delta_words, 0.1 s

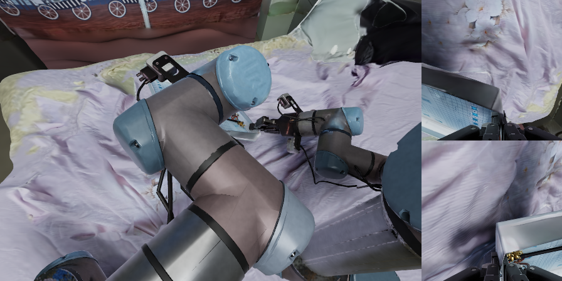R 153 680 360, -72 63 29, -67 -74 -5, 5. L -115 447 284, -51 78 35, -85 -40 -35, 4. Camera 785, 0 91 41, 100 0 0

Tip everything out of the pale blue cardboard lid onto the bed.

R right 6 up 8 near 20 tipnear 1 ccw 1 tipright 4 close 5 L left 6 down 6 near 23 tipnear 1 ccw 1 tipright 3 close 4
